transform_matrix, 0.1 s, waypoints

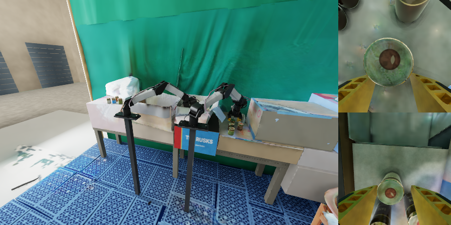R 457 -604 219, 31 2 -95, 7 -100 0, 65. L 328 -195 226, 14 -22 -96, -82 -58 1, 63. Camera -818 -370 767, 88 30 -38, 32 -95 0
right matrix: 0.949 0.070 0.307 0.457 0.068 -0.998 0.017 -0.604 0.307 0.005 -0.952 0.219; gripper: 0.065
left matrix: 0.559 -0.817 0.143 0.328 -0.786 -0.576 -0.224 -0.195 0.266 0.013 -0.964 0.226; gripper: 0.063

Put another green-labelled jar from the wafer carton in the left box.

right matrix: 0.953 0.080 0.292 0.452 0.072 -0.997 0.040 -0.599 0.294 -0.017 -0.956 0.210; gripper: 0.064
left matrix: 0.550 -0.814 0.186 0.341 -0.768 -0.581 -0.270 -0.208 0.328 0.006 -0.945 0.273; gripper: 0.064
